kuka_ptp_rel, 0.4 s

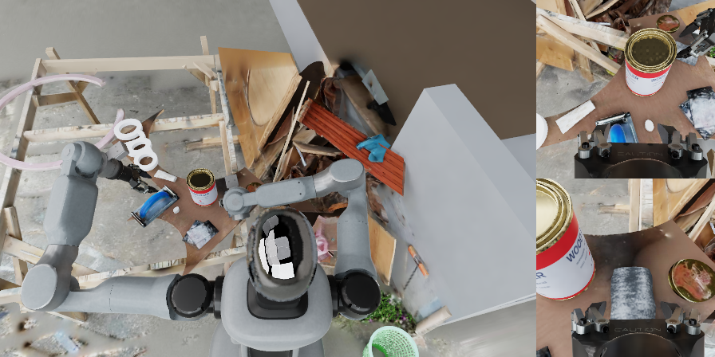R joints -147 -84 108 102 147 0 76, 453 145 27, 49 11 -87, 22 -98 1, 76. L joints 142 3 -129 -89 -24 35 87, 436 430 180, 25 -39 -89, -86 -51 -1, 67. Camera -187 41 1190, 54 -3 -84, -1 -100 2

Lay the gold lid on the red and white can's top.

R: PTP_REL {A1 4.06, A2 11.03, A3 -5.63, A4 20.60, A5 -16.36, A6 0.13, A7 -12.07}
R: GRIP(75.4)
L: PTP_REL {A1 -18.47, A2 15.40, A3 20.43, A4 -2.89, A5 3.22, A6 3.65, A7 0.67}
L: GRIP(70.0)
